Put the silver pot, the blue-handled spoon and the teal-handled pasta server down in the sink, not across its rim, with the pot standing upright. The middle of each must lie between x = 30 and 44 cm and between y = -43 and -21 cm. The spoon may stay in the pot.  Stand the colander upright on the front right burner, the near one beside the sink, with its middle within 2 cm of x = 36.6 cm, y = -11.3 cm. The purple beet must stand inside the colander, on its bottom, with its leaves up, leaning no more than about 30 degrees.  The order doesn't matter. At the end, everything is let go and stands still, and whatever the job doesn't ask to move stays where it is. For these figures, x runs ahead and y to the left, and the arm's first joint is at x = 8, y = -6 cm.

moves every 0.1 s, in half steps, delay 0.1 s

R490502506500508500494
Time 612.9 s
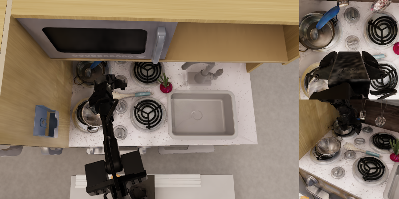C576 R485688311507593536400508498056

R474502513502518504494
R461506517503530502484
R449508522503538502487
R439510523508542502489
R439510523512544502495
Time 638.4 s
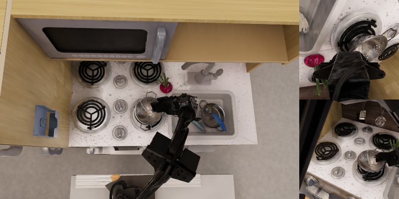C576 R521699297445582515571536560026

R545430509506494501500
R560414516515490497500
R553434516530472496508
R544458516540458495508
R534482510550448496513
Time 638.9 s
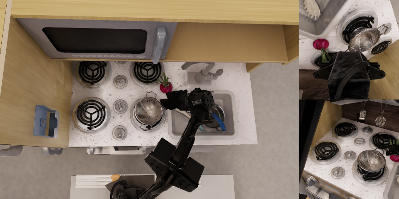C576 R529686298441579516560529575031

R529494510559440497509
R527504506559442497512
R525506509562444496508
R522508510563444494510
R522508510566446493506
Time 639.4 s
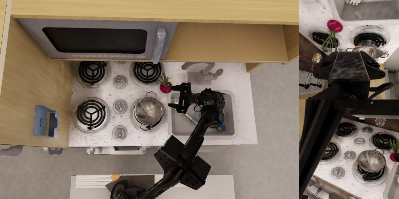C576 R534686301434572523509477597049

R521508512567448492506
R520508514568450490500
R519506515570452487500
R521506516570454487500
R519508515571454485500
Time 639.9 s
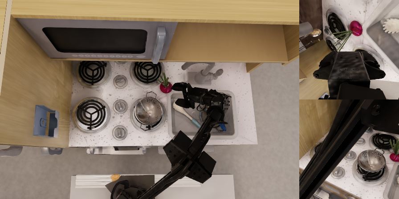C576 R537688304427561531463427557056

R516510516573456484500
R513510514573458484500
R512512511573460481500
R510512510574462480500
R508510509575462481500
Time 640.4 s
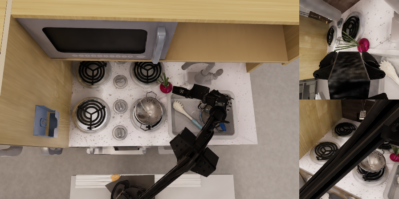C576 R539690308422550538441422481056

R507510508578464480500
R502514508576466479500
R502514505575472478500
R502512505576474479500
R502508504558480482500
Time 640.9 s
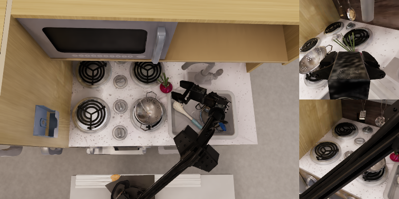C576 R539694310418537544446472421056

R503508502539486488500
R503502502527492492500
R503500502516496495500
R503498502508498498500
R504496500
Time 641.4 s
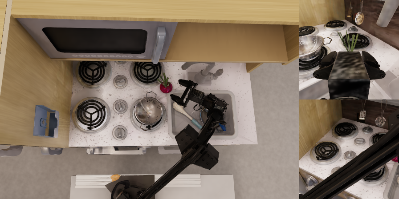C576 R538696311417532545452500412056

R504496500
R504496500
R504496500
R504496500
R504496500
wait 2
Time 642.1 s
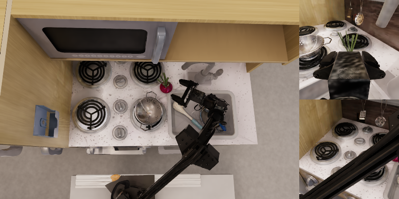C576 R539695311417531546452501412056

hold
R476510510
R455520518
R443526523
R435526525
R444522519496496502500
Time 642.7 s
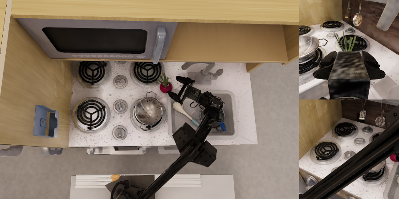C576 R535697315418530548451504413056

R457518510
R475512504497498501460
R486510501496498500460
R491508500497500498460
R492508498498500499475
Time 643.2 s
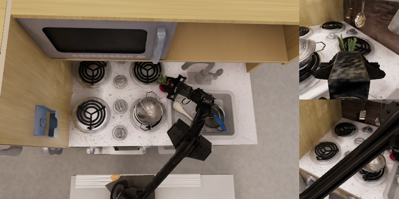C576 R529698317417530547452504412019

R492506498498500499482
R492508498496500500483
R494506499496500500483
R501486494
R510468490
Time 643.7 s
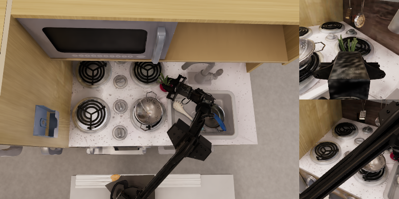C576 R529698317417530548451504413018

R516454488
R520446493
R512460495
R512480495
R507490495
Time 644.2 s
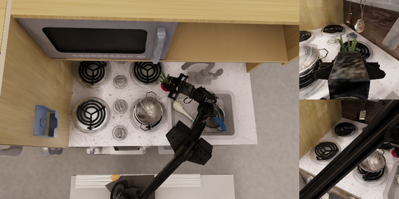C576 R530692316417531547451503413018

R505490496
R507490495
R507490495
R505492498
R503494499
hold
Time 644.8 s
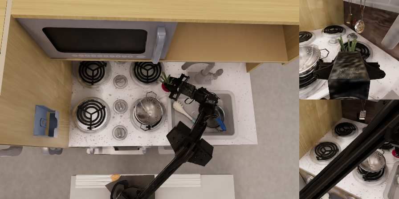C576 R530692316417530547451503413018

hold
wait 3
R508486486
R517472473
R499452461502496501490
R475442451504492500490
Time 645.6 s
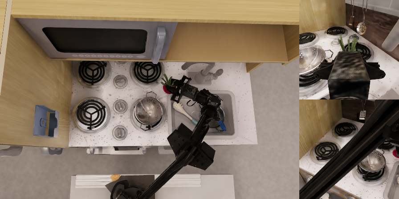C576 R531687311416530546453502412018

R440446443504486500490
R417454439506482501490
R420478434506482501490
R432498434503484502490
R449532448499488502490
